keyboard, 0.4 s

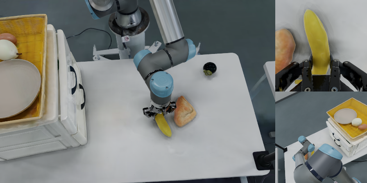R 53 964 376, 0 100 1, -98 0 -20, 40. Camera 984, -4 89 46, 100 4 0

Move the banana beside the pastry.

> a1 z16
